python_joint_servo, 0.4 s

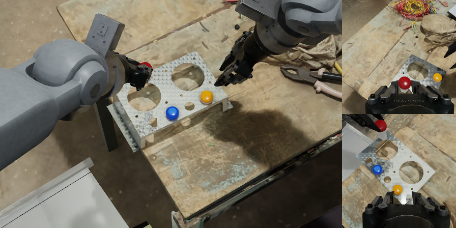R joints 44 48 -115 84 88 -24 -22, 574 -245 141, 28 32 -91, 77 -64 0, 36. L joints -25 -70 85 -79 -105 28 -9, 621 -104 183, 41 -49 -77, -77 -64 0, 26. Camera 98 49 1005, 44 -17 -88, -37 -93 0
right.servo_j([0.768, 0.833, -2.007, 1.465, 1.529, -0.415, -0.383])
right.gripper.move(0.036)
left.servo_j([-0.435, -1.213, 1.486, -1.374, -1.838, 0.488, -0.149])
left.gripper.move(0.026)

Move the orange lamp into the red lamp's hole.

right.servo_j([0.746, 0.840, -2.004, 1.479, 1.538, -0.407, -0.354])
right.gripper.move(0.035)
left.servo_j([-0.472, -1.206, 1.529, -1.358, -1.851, 0.473, -0.105])
left.gripper.move(0.014)
